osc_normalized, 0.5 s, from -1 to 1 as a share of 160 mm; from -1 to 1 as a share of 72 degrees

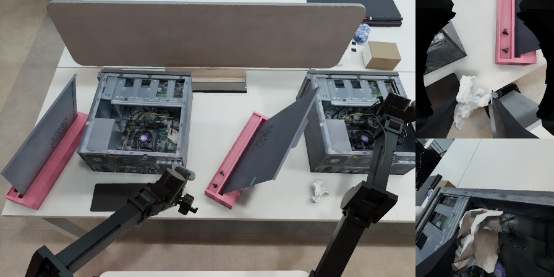R 560 -669 165, 48 -65 -59, -88 -28 -39, 58. L 298 84 107, 39 -25 -89, -50 -87 2, 52. Camera -4 -2 999, 50 -1 -86, 0 -100 1

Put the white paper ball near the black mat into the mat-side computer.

[0.026, -0.127, -0.425, -0.033, 0.108, 0.056, 0.60, 0.317, 0.359, 0.652, -0.023, -0.045, 0.143, 0.74]
